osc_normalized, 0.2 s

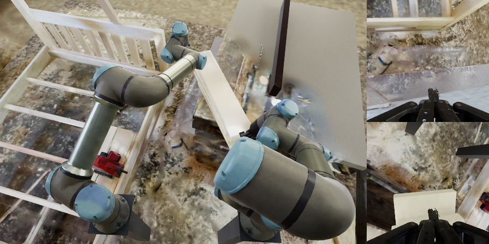R 347 -267 59, 9 29 -95, -35 90 25, 0. L 888 30 30, 30 -8 -95, 89 -32 31, 0. Camera -153 -3 987, 53 2 -85, 4 -100 0

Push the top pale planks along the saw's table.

[-0.037, -0.053, 0.007, 0.000, 0.000, 0.000, 1.00, 0.059, -0.025, 0.000, 0.002, -0.049, -0.122, 1.00]
